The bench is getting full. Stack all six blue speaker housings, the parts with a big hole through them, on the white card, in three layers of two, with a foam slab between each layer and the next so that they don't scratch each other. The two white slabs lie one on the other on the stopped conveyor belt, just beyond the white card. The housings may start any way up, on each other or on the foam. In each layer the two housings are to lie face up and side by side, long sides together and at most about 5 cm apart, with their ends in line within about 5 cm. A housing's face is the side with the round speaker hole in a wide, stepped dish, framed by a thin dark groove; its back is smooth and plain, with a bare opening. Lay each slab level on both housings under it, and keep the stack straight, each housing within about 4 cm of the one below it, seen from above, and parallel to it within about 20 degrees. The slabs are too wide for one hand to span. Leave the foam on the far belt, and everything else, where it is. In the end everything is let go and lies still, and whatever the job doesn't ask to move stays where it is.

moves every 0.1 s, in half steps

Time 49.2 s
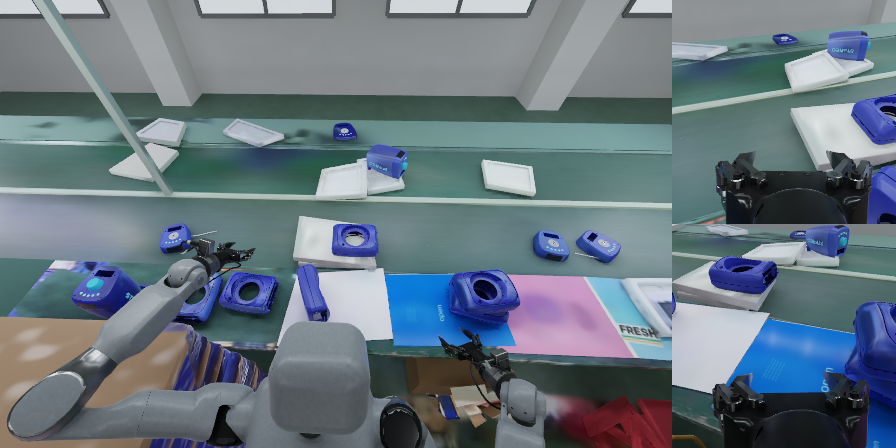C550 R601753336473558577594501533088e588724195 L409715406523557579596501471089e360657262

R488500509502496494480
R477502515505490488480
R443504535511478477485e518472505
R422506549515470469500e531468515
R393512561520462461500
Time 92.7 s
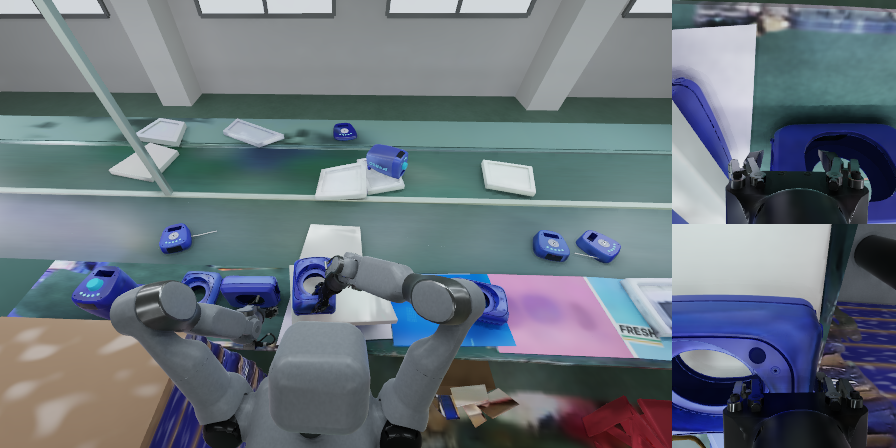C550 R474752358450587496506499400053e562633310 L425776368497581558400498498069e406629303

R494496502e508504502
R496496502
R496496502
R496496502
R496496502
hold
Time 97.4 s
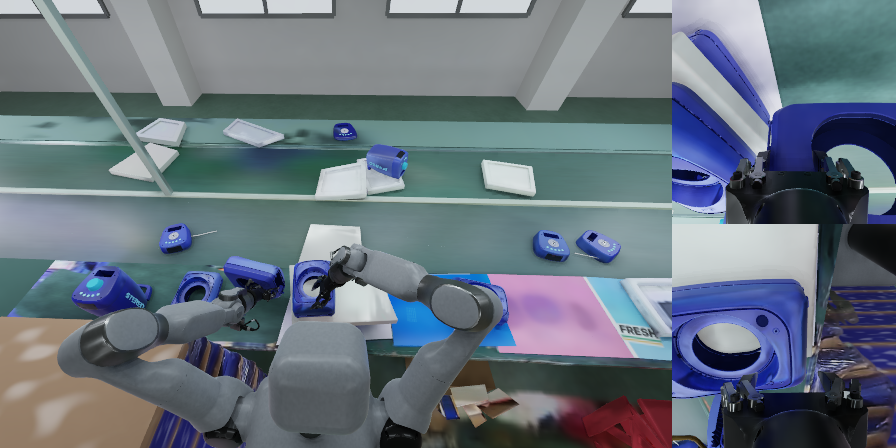C550 R474741360446584496500495400076e572635307 L433757383524572565404506528049e393628285

R542434554475544527500 L521342519516536491490
R549438564469550533500e581542480 L519342519516536493490e508488404
R563444573464558536500e585550480 L521342519514538493490e507494428
R561448573462560538500 L521344519514538493490
R565454577464562540500 L531352519516538491490
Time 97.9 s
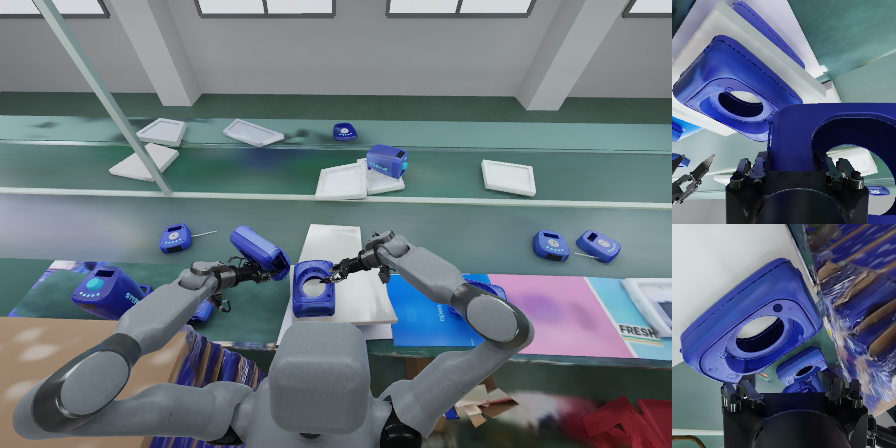C550 R487725375423564505462461416076e590645302 L441721383552564556422511561049e393626263

R567462577462562540500 L541360518516538491490
R569474577462562538500 L561386515514540491490
R572482579462560538500e533522475 L579406517514540491490
R572490579462560538500e525518479 L605440513512542491490e509496572
R574494583464560536500 L621460515512542491490e522494587
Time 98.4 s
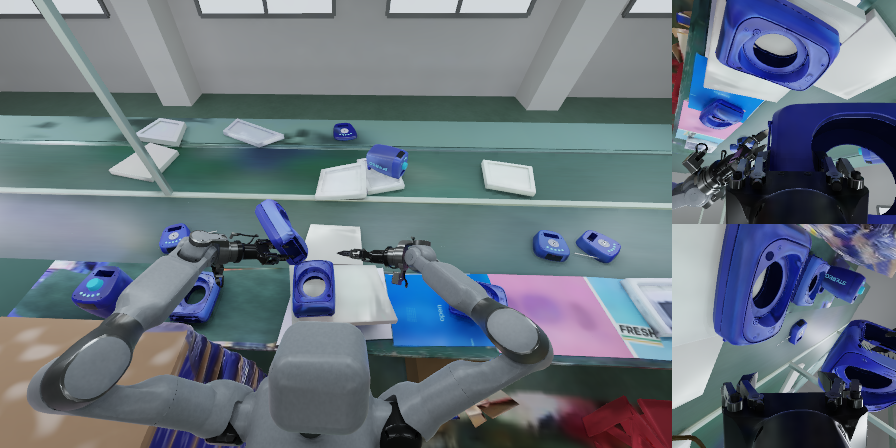C550 R504718396415541533449422464076e602653295 L459696385575554539450509586049e390628271

R567496573467554533500 L629492510510542494490
R559500561471546529500 L629508510510542492490
R540502540479532519500 L604538507510542492490
R525502525487520513500 L582560506510542492490
R511498512494510506500 L548576506506536492490
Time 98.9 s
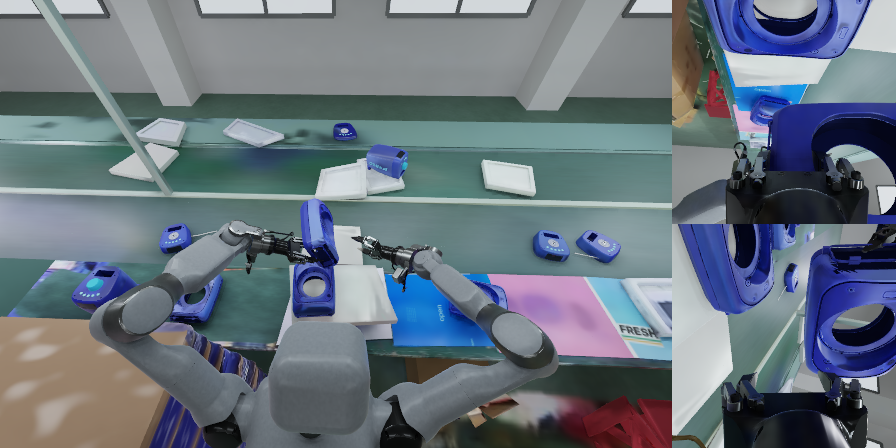C550 R516717410423532555462407501076e604655293 L487705385589546508489503599049e395633300

R504500504 L528578507506530492490
L510560508504520494490
L504542506502514496490e514524545
L502514506504506498490e513508521
L500502508
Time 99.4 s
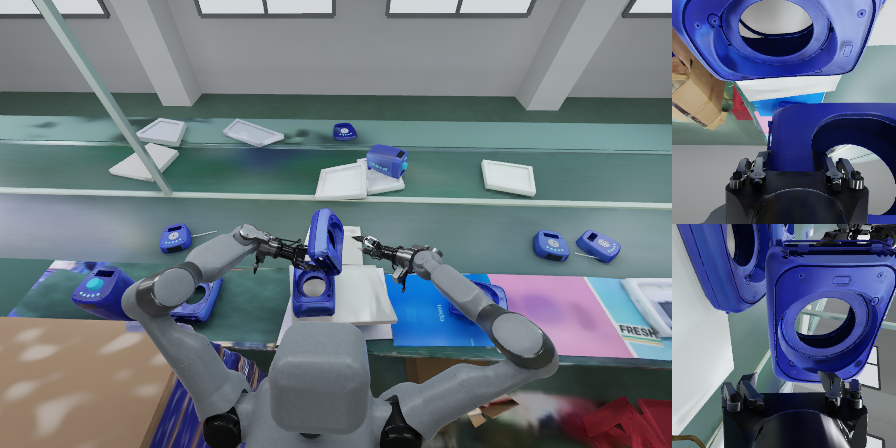C550 R516717410423532556463407502076e605655293 L489717385590543496504501600049e397640314

L502494506
L502492504
L502492504
L502492504
L502494504
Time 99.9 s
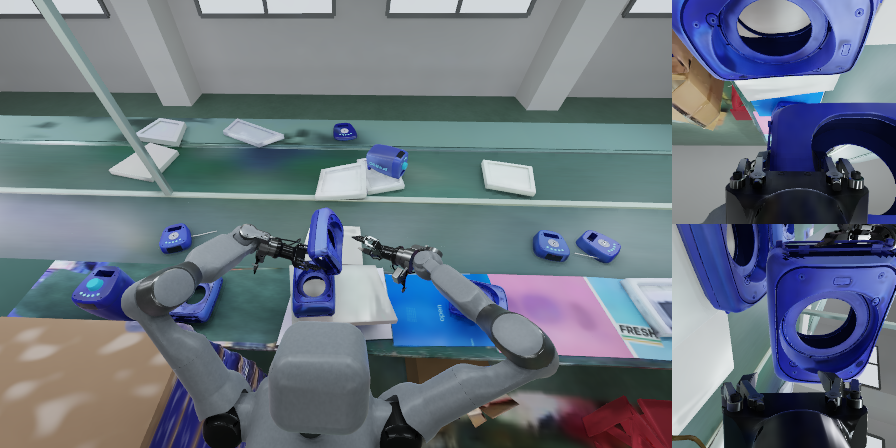C550 R516717410423532556463407502076e605655293 L490717386590543497503500600049e397640314

L502496504
hold
hold
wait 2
R494504500500500500492
R488506501500500500492
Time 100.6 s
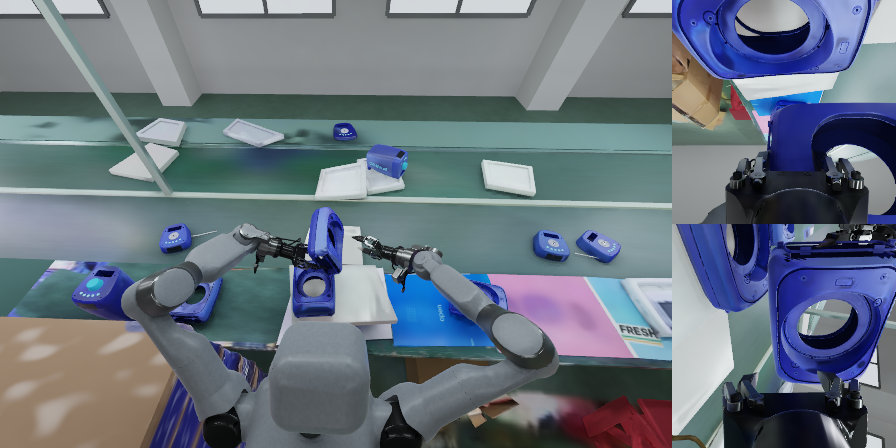C550 R516718411424532556462407502072e604655293 L490716386590543497503500600049e397640314

R470514499500498500494
R454518498
R442526497
R436528497
R434528497
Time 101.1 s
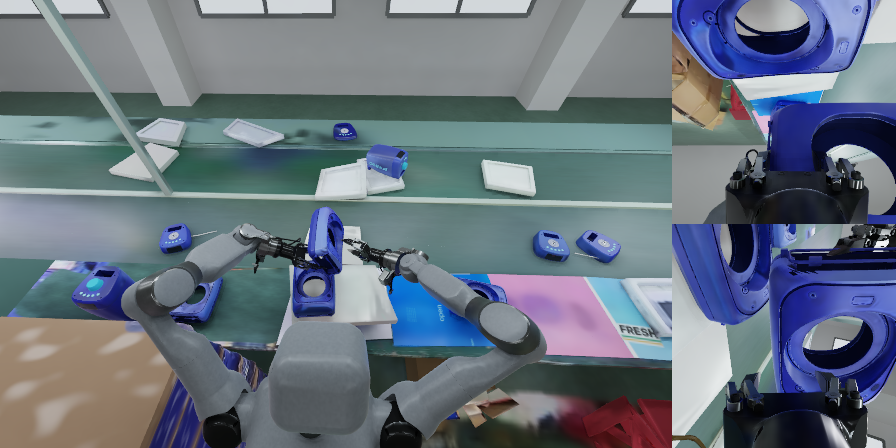C550 R506722411424532556462407501069e600654299 L490716386590543497503500600049e397640314

R438526497e486512539
R448522496e491514530
R458518496
R472512497
R482506497
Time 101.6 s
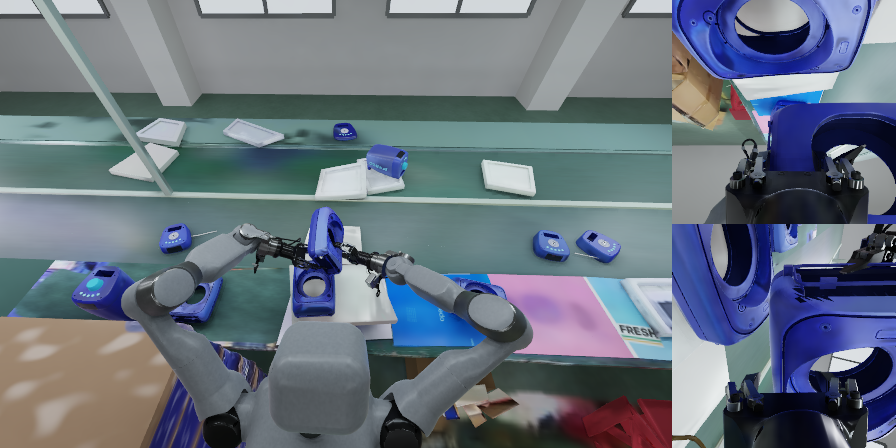C550 R495727411423532556462407502069e597656306 L490716386590543497503500600049e397640314

R492502500
R494500498
R496500500
hold
R496498500
R496498500
hold
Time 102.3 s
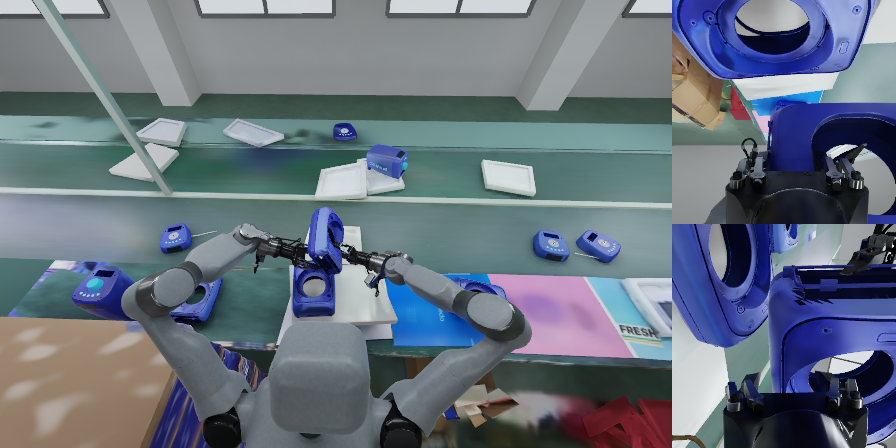C550 R494728411423532555462407501069e597656307 L490716386590543497503500600049e397640314

hold
hold
hold
R500500500502500500460
R500500500502500500460
R500502498500500500460
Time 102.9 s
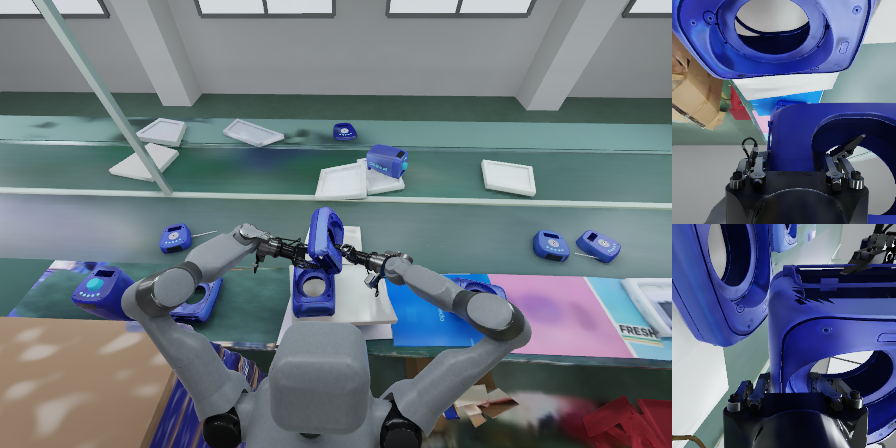C550 R494727411423531556463407501040e597656307 L490716386590543497503500600049e397640314

R500500498500500500474
R500500498500500500481
R500500498500500500481
R500500498500500500481
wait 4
L498500500500500500530
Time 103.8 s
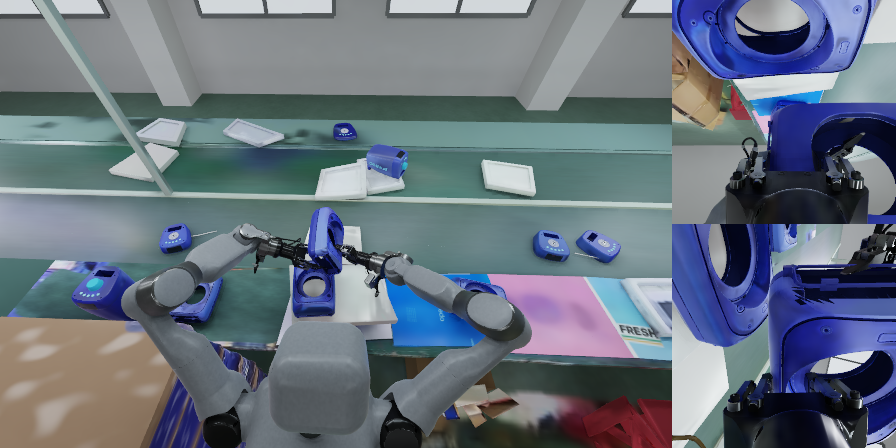C550 R494727411423531556463407501034e597656307 L490716386590543497503500600049e397640314

L498500500500500500530
L490504500498500500525
R502494506 L484510499498500500508
R502496506 L464520500
R500496504 L446528498
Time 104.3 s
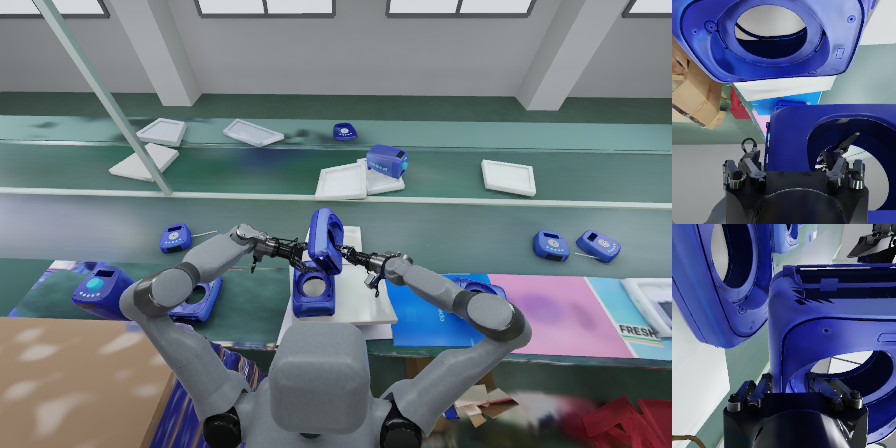C550 R494728410423532555462407501034e597655306 L486717387591542497503499600078e396641314

R510500496500500494490 L434532509500500504500
R522504491499498486490 L433532517502500506500
R545510478501496468490 L444528541506498510500e483522513
R567518471502498454490 L455526560509496514500e495520520
R582516462503496442490 L472526583515496517500
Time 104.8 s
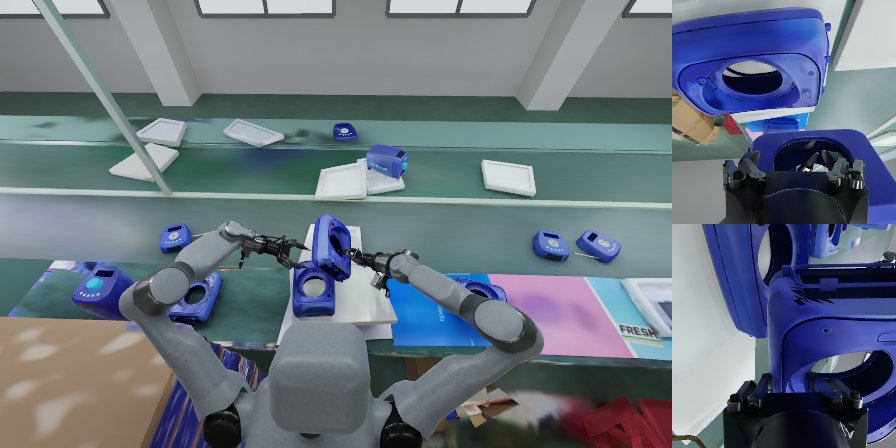C550 R505732406433552554439421500034e596648298 L472723397587549502502493600078e393646317

R590522454503496434490 L478534597521496521500
R596520454503496432490e481450437 L477554603523496527500
R596522452501494432490e478456445 L469572605523494529500
R594524454501496434490 L458590602525494531500
R592526454501496434490 L452600598525494531500
